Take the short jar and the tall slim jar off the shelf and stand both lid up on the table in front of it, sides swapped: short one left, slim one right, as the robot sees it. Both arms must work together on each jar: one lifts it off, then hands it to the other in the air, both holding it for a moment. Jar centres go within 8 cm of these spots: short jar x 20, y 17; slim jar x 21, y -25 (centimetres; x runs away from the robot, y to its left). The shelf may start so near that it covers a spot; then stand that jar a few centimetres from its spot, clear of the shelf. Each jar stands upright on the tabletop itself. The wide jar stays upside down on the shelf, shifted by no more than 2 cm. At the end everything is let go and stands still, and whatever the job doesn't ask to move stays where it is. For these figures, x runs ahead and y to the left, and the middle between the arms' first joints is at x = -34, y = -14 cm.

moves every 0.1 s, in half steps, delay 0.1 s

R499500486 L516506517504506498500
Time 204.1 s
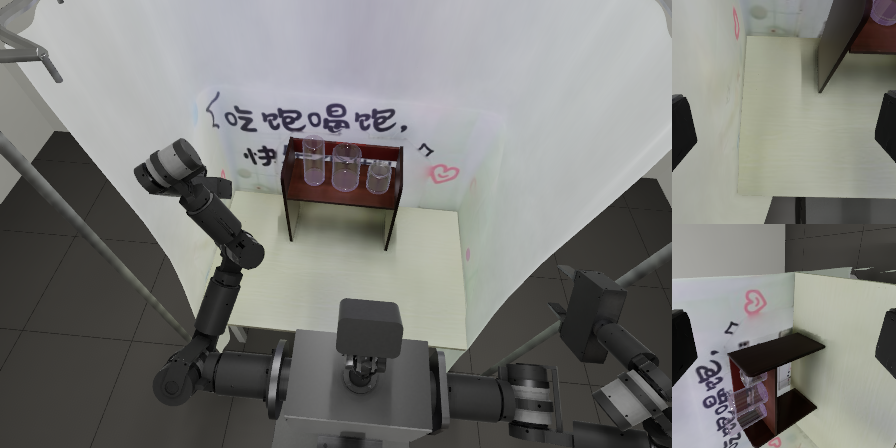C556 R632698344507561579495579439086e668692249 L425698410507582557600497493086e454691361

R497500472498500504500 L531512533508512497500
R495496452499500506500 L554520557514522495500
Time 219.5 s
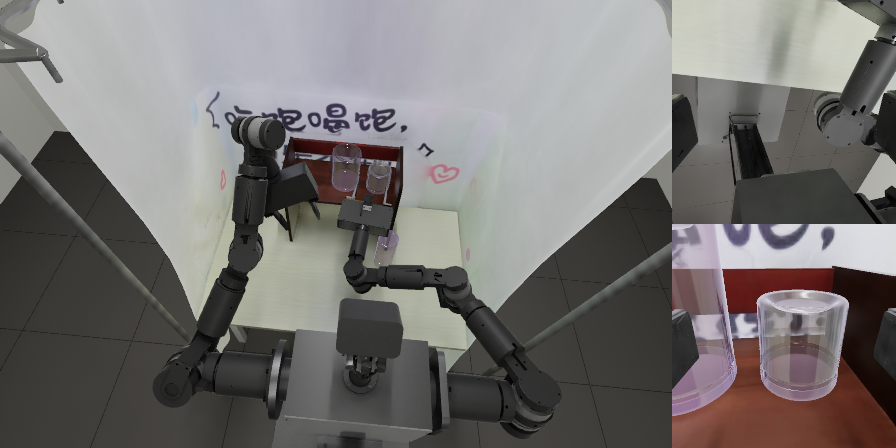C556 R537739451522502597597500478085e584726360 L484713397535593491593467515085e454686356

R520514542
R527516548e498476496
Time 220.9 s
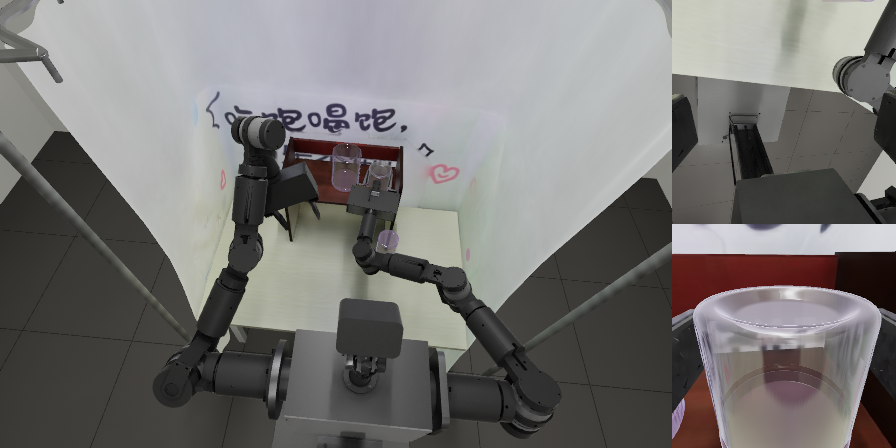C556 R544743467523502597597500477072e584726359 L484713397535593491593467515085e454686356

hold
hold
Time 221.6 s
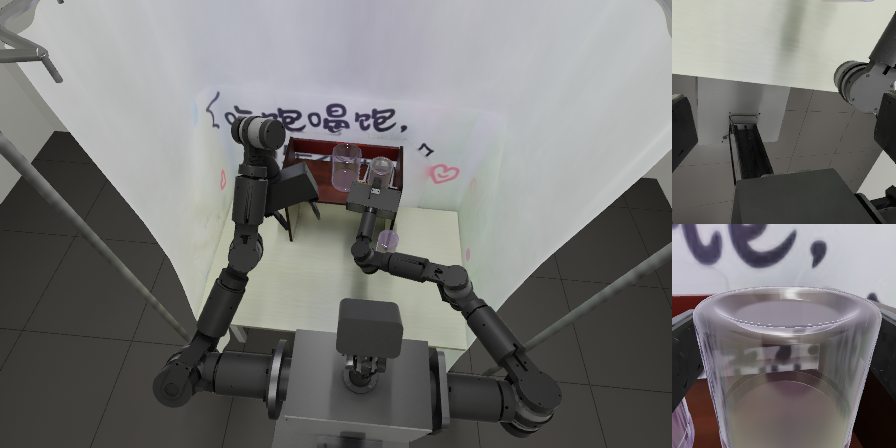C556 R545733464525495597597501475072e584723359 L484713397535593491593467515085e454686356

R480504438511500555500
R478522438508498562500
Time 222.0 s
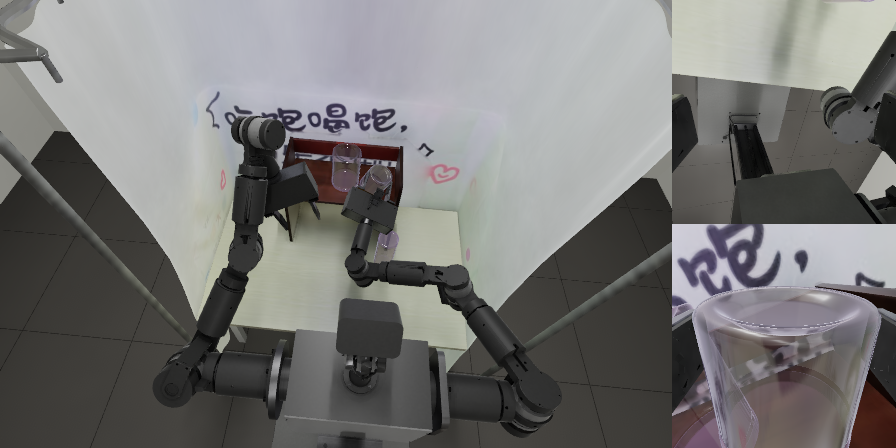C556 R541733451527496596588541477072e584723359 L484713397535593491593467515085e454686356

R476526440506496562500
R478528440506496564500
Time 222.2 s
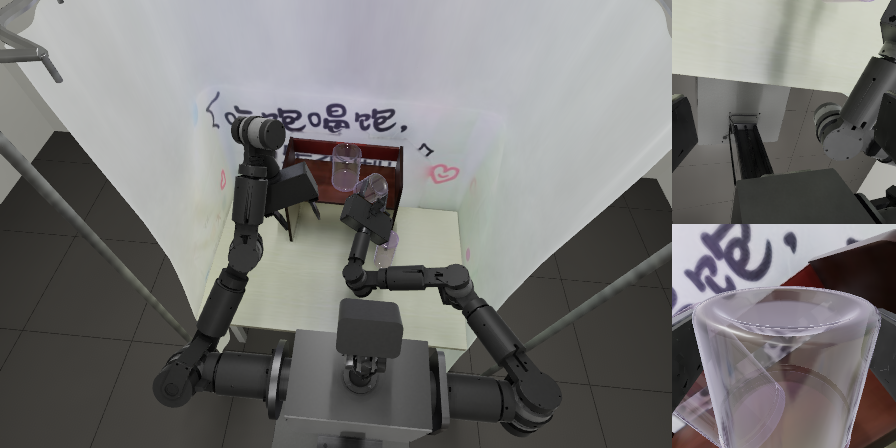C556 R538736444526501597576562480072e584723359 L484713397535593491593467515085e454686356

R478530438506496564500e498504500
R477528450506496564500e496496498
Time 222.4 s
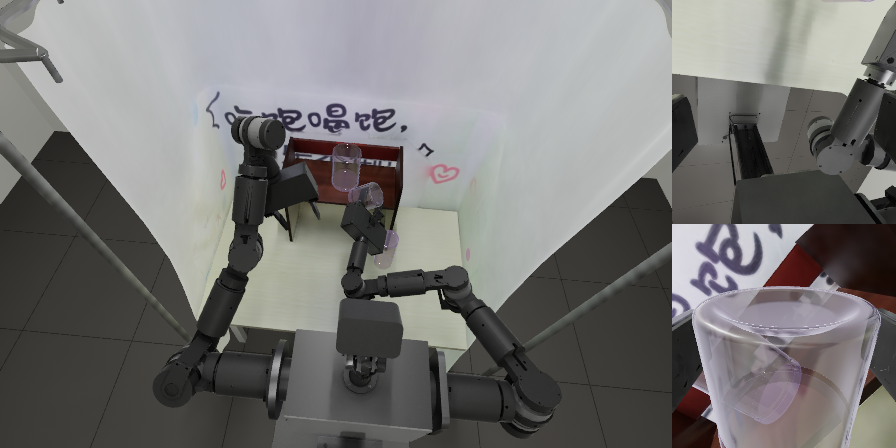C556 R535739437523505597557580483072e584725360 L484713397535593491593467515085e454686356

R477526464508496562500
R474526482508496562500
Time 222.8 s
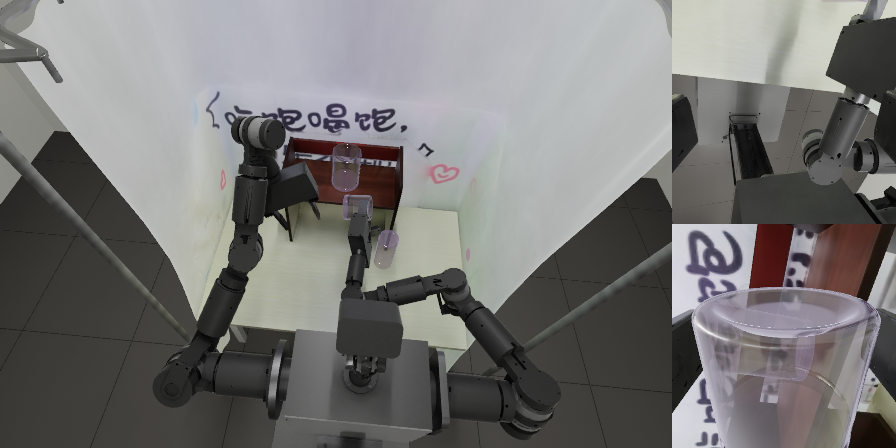C556 R530745431516509598512599489072e584729360 L484713397535593491593467515085e454686356

R472524503506496562500
R474526502506496564500
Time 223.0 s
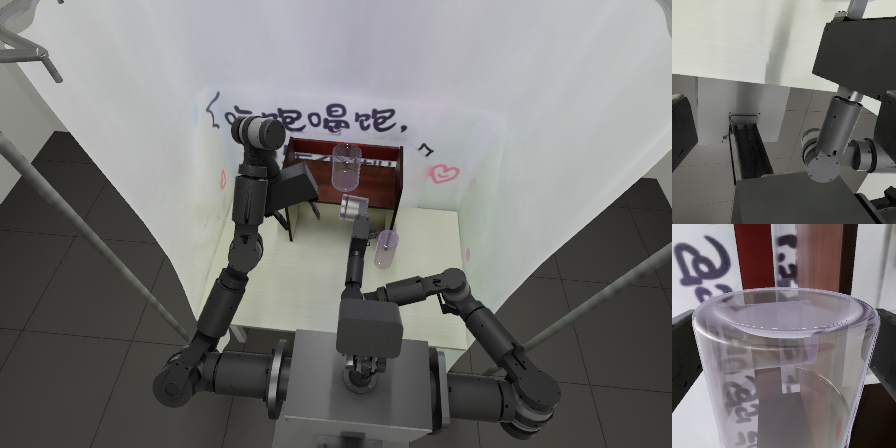C556 R527748431512510599487599491072e584730360 L484713397535593491593467515085e454686356

R474526502508496564500e502512500
R476526502508496560500e500502500
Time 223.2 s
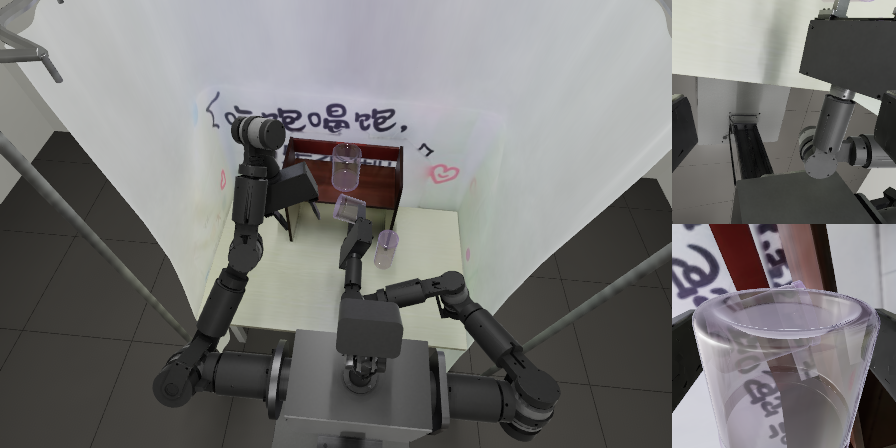C556 R524751431508510599463593493072e584733360 L484713397535593491593467515085e454686356

R478522502505496554500
R484516502504496540500
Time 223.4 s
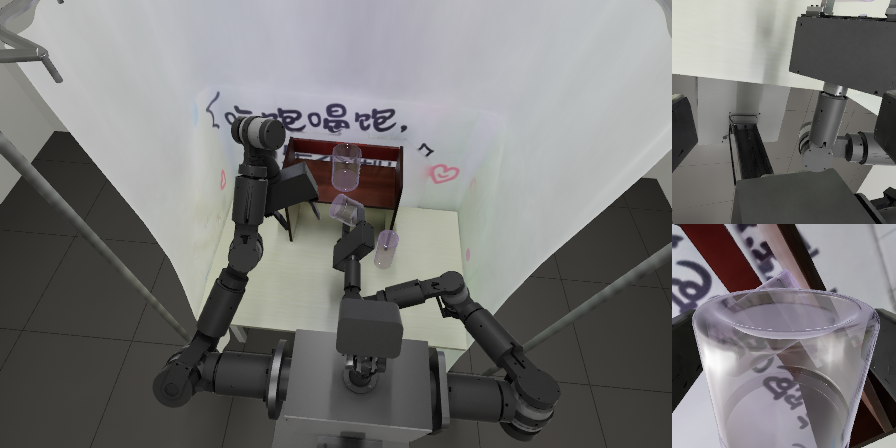C556 R521753431504509600443582495072e584734359 L484713397535593491593467515085e454686356

R488512499502498526500
R494504501501500512500e496488498
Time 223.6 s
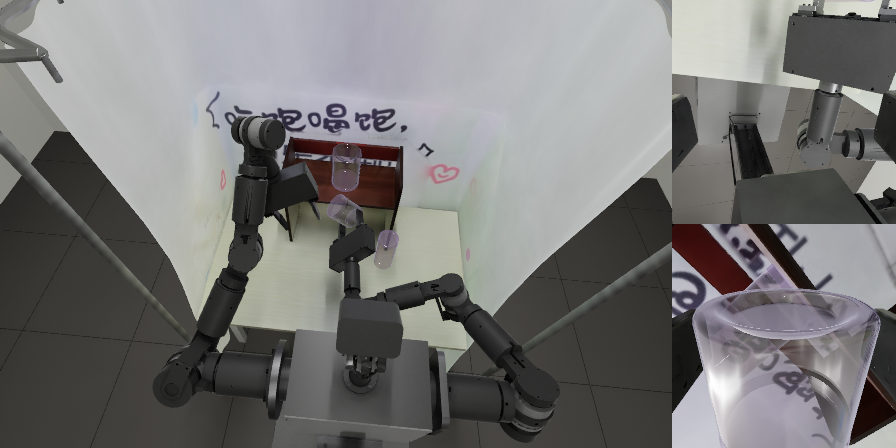C556 R519755431501508600433574495072e585736359 L484713397535593491593467515085e454686356

Re496480500
hold
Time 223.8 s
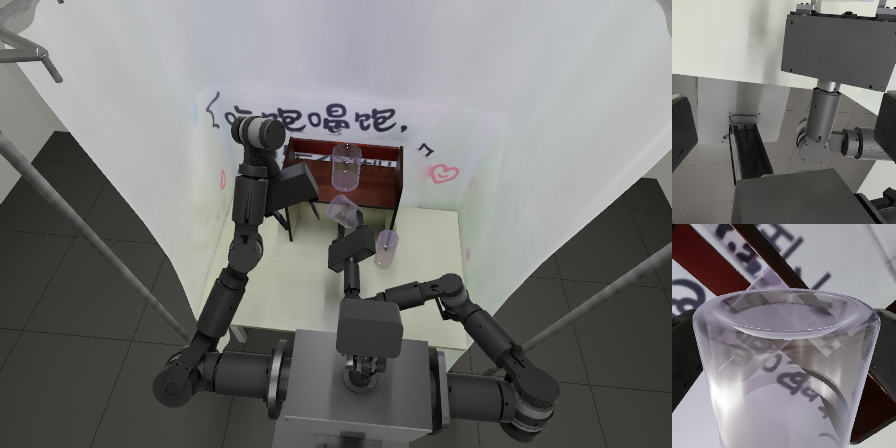C556 R519756431501508600431572495072e584735359 L484713397535593491593467515085e454686356

hold
hold
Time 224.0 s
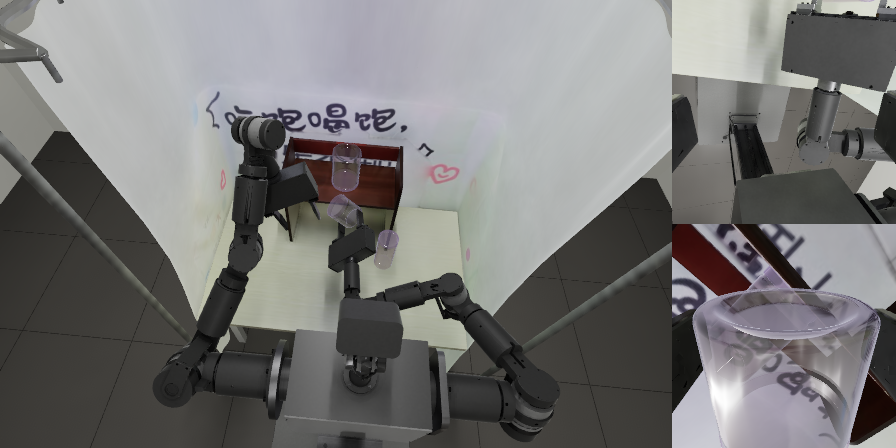C556 R519755432501508600431572495072e584735359 L484713397535593491593467515085e454686356

L502502504e498500500
L505504514500492502500e494500503
L509506527503484506500e492500505
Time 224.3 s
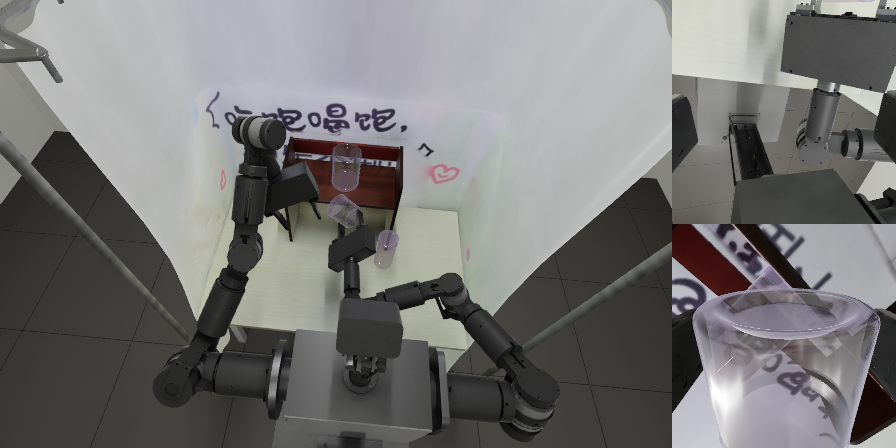C556 R519755432501508600431572495072e584735359 L484713398535593491593467516085e454686357

L514510539507478505500e490498505
L519514548507474505500e490500505
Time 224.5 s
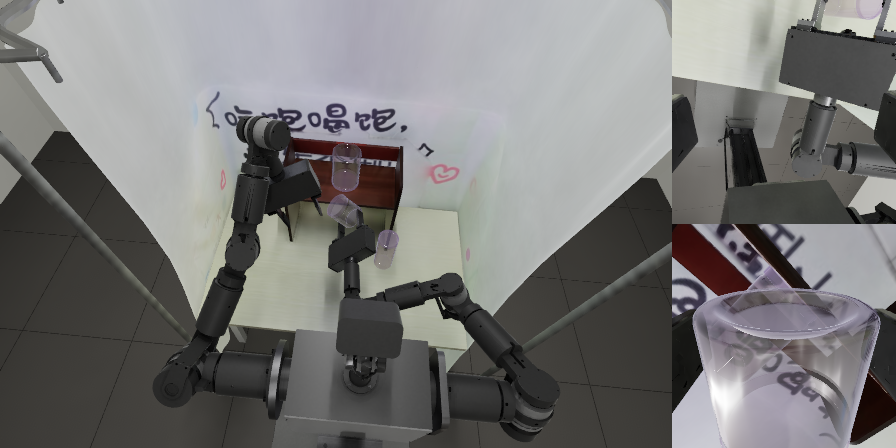C556 R519755432501508600430572495072e584735359 L485713401533594495592469523085e452686357

L525518556507470505500e479496510
L528520560508466503500e485500507
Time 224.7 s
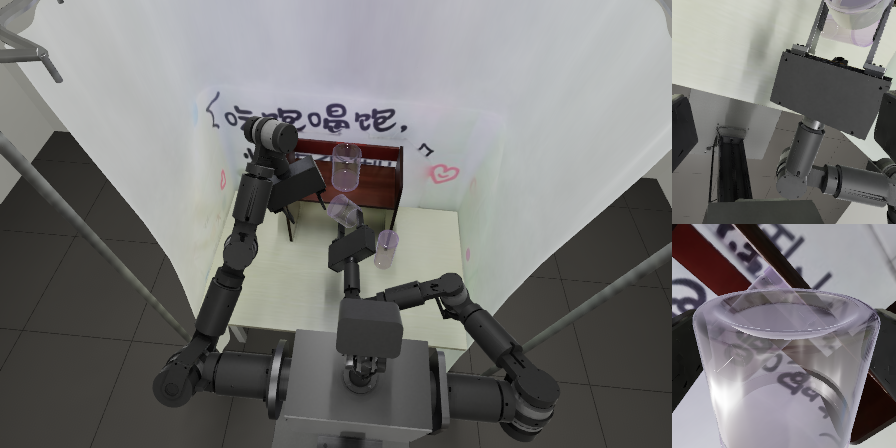C556 R519755432501508600430572495072e584735359 L488715407531595501590470532085e451686358

L530524559508464501500e487500507
L531526555508464499500e483500508
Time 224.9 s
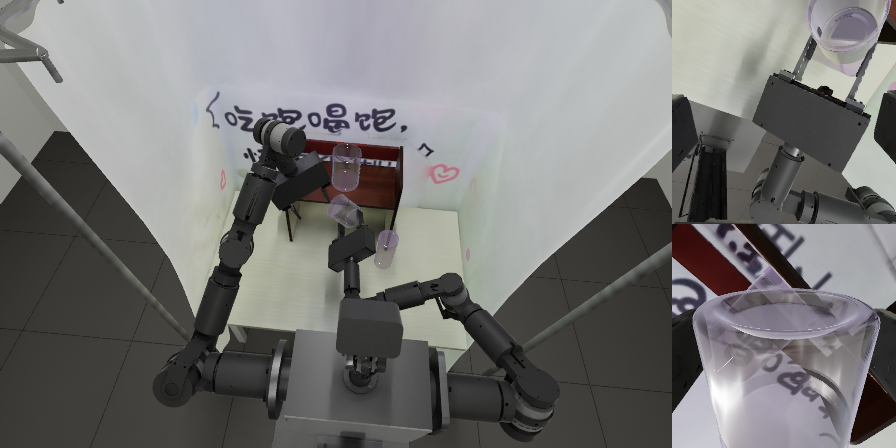C556 R519755431501508600430572495072e584735359 L491717414530595508585469544085e449686359

L535530551508464497500e473496511
L536534545506466495500e453486512
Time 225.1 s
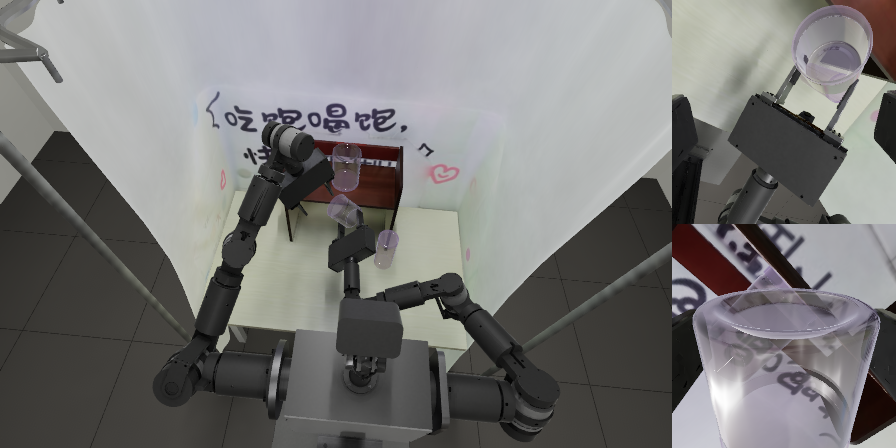C556 R519755431501508600430572495072e584735359 L494720420529594515577467555085e452688359

L538536539503468494500e418470520
L535536531501472492500e390456524
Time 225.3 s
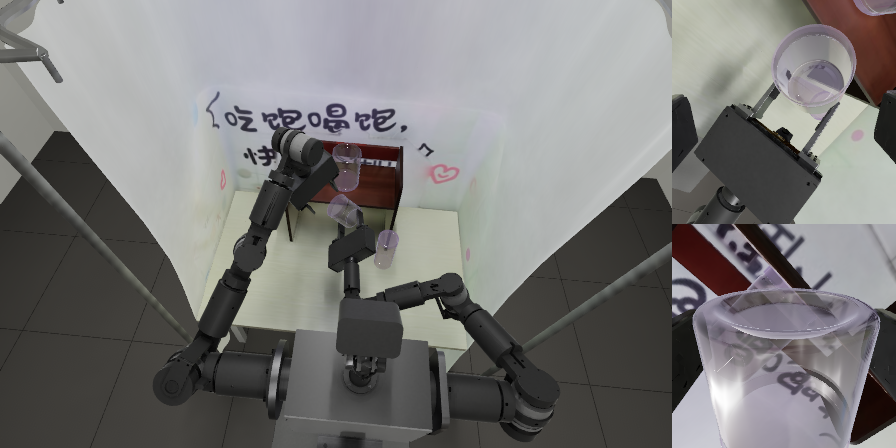C556 R519755431501508600430572495072e584735359 L498724424529593521569465564085e457692359

L532536523501476492500e366442529
L528534517501478492500e346430531
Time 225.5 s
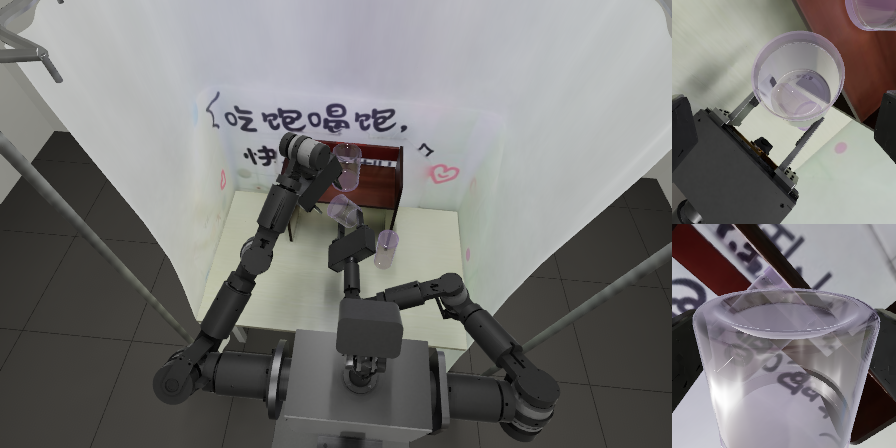C556 R519755431501508600430572495072e584735359 L502728428529593524560463571085e460695359

L523530510501482492500e338420529
L516522502503488492500e332414528
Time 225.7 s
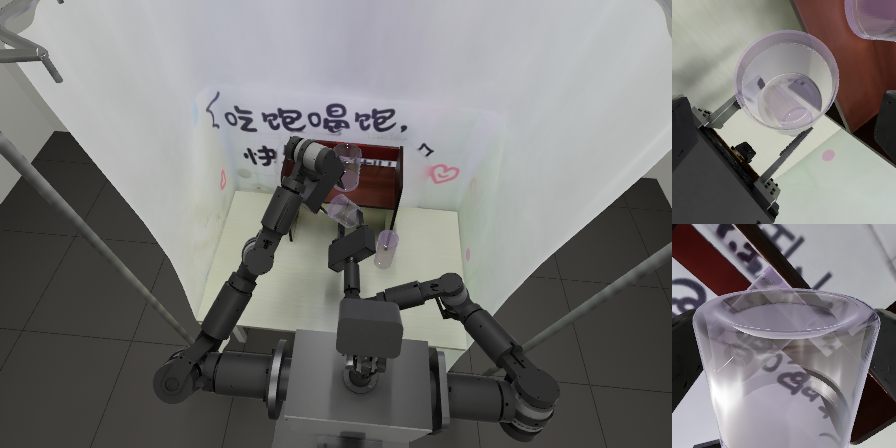C556 R519755431501508600430572495072e584735359 L505731430529592525553463576085e460696359

L508514499505494493500e332410526
L502508498506498495500e330406524
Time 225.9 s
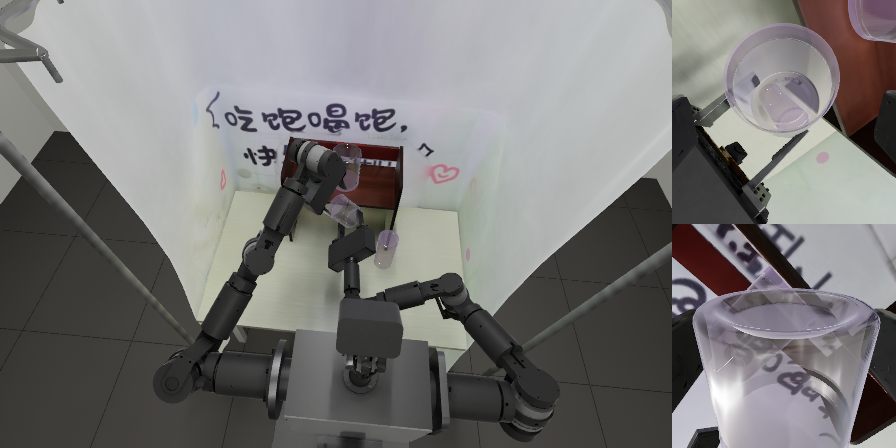C556 R519755431501508600430572495072e584735359 L506733430530592525551463578085e461697360

L500506498506498495500e330406524
L498504496508498495500e330404524
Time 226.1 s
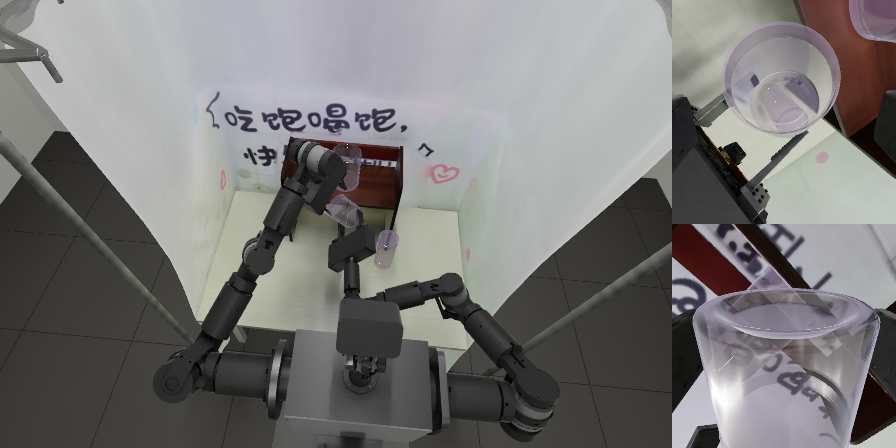C556 R519755431501508600430572495072e584735359 L507733431530592525550463578085e461697360

L498502496508498495500e330404524
L498502496508498495500e330404524
L498502496508498495500e330404524
L498502496508498495500e330404524
L498502496508498495500e330404524
L498502496508498495500e330404524
L498502496508498495500e330404524
L498502496508498495500e330404524
L498502496508498495500e330404524
L498502496508498495500e330404524
L498502496508498495500e330404524
L500500502500500500500e496498502
L499502506e488494505
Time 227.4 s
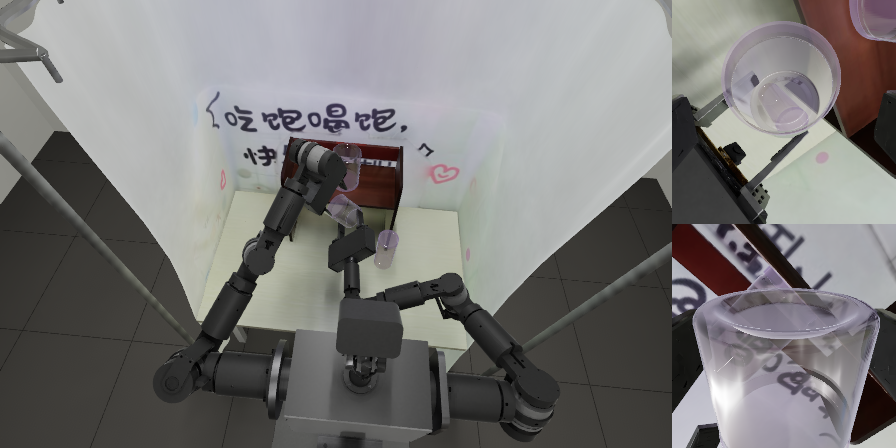C556 R519755431501508600430572495072e584735359 L507733430530592525550463578085e461697360

L499504510500498502500e479490508
L499506512e465482511
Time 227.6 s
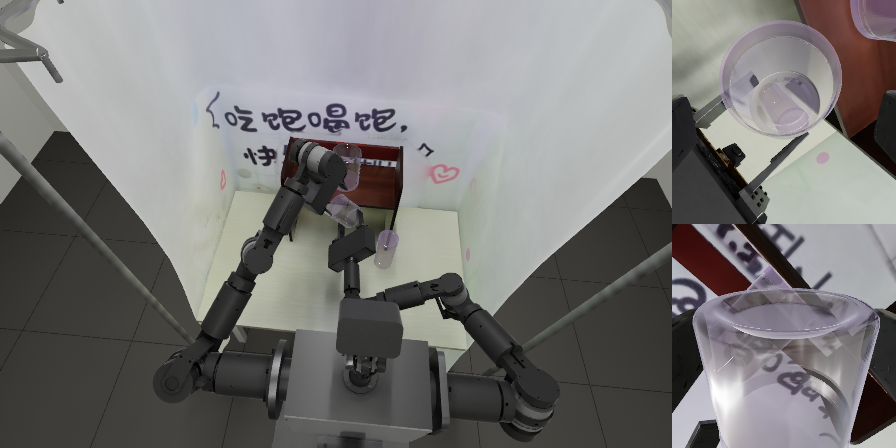C556 R519755431501508600430572495072e584735359 L507734431529592525550463578085e459697361

L499506512502498502500e463484512
L501508508e453478512
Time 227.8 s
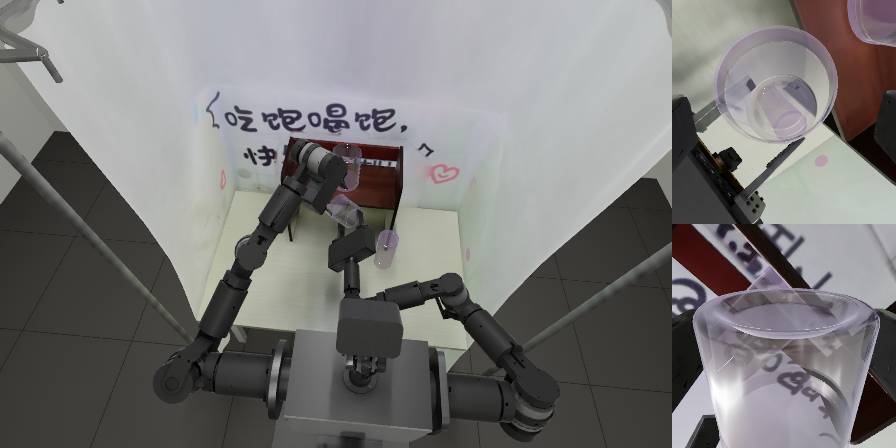C556 R519755431501508600430572495072e584735359 L507735432529592526550463578085e455695362

L502508502502500498500e445476513
L502508496e427476519
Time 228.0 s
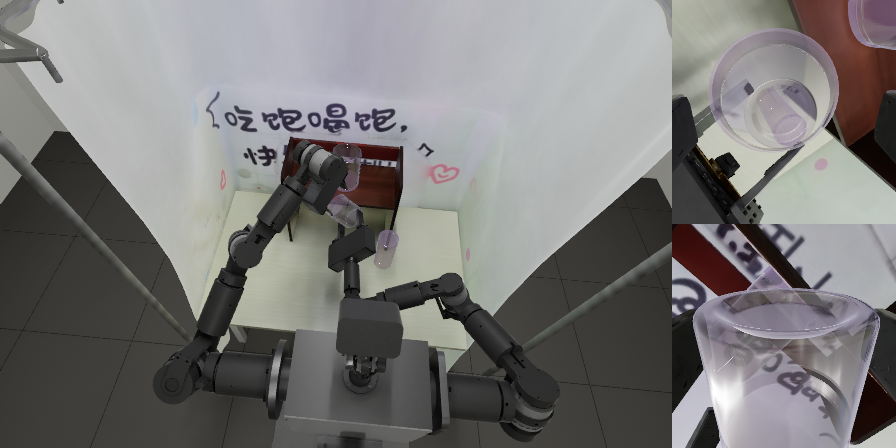C556 R519755431501508600430572495072e584735359 L508736433528592526549463579085e452693363

L499506494504502498500e445486513
L503508490e455486508
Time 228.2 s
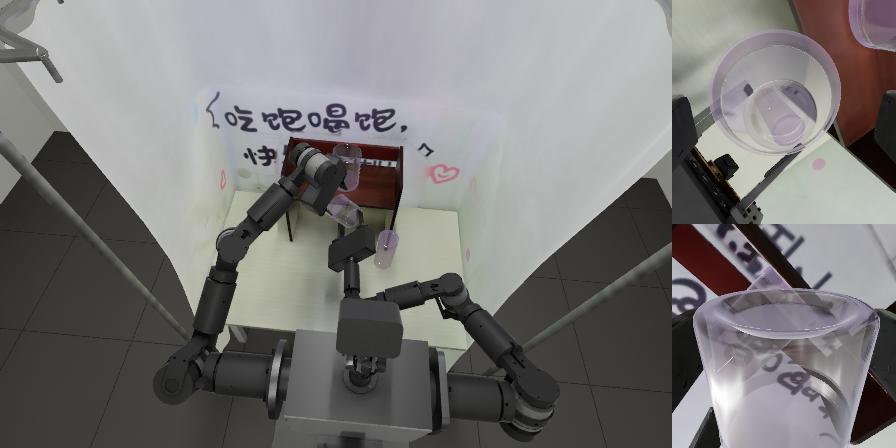C556 R519755431501508600430572495072e584735359 L508737432529592527549461578085e445690364

L501504488502502498500e468490503
L499502492e476492502
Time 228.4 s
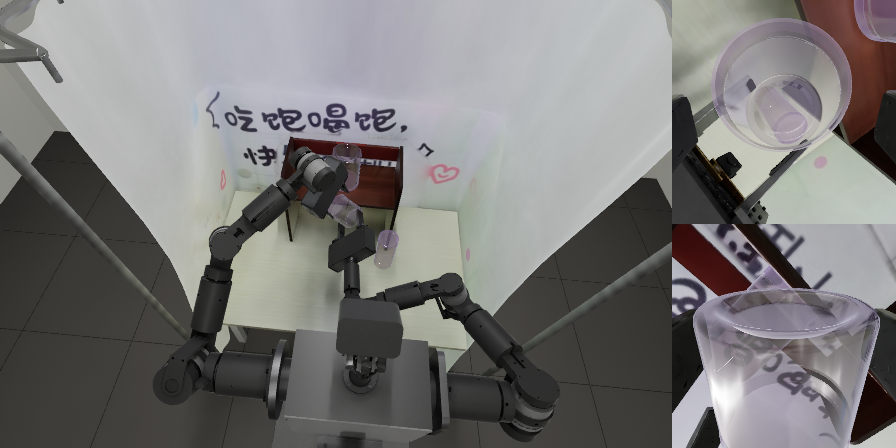C556 R519755431501508600430572495072e584735359 L508738431530591527549461578085e441689365

Le492498501
hold
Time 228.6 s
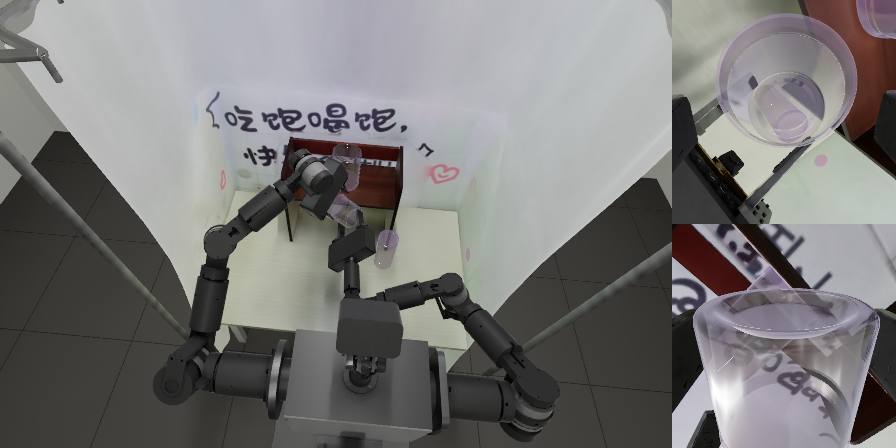C556 R519755431501508600430572495072e584735359 L508738430531591528549460577085e439689365

hold
hold
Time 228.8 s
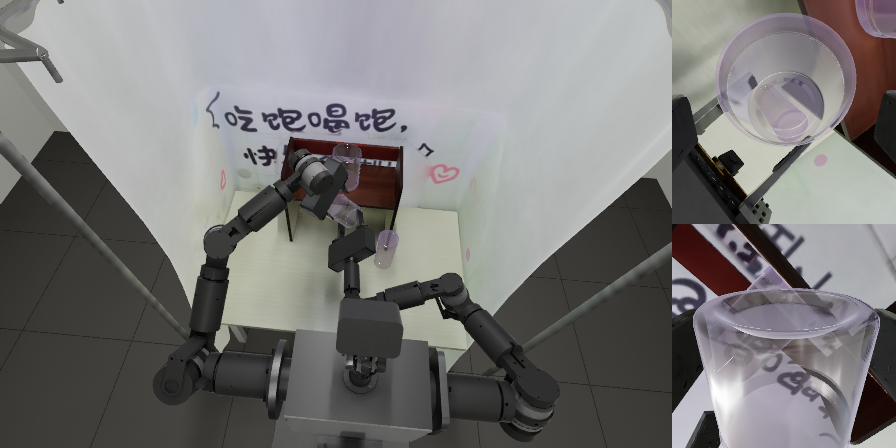C556 R519755431501508600430572495072e584735359 L508738430531591528549460577085e439689365

hold
L507520507
L511538513
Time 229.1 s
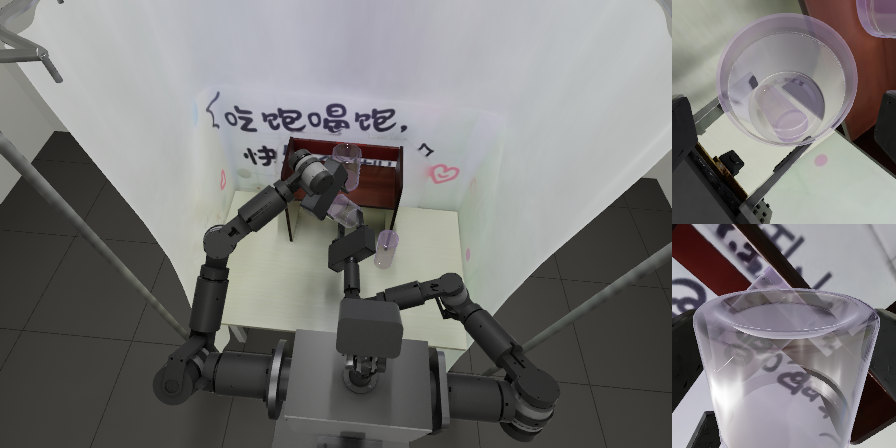C556 R519755431501508600430572495072e584735359 L508738431531591528549460577085e439689366

L513544515
L515546515
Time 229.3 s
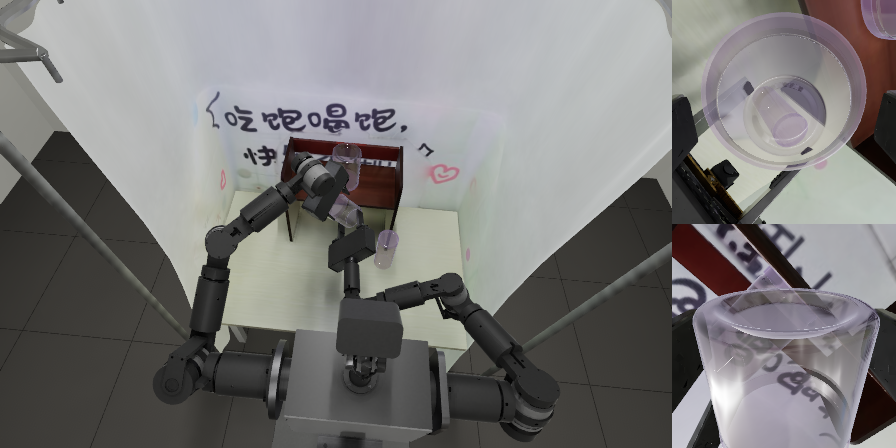C556 R519755431501508600430572495072e584735359 L510742432531591528549460577085e439691367

L513538509
L509526507
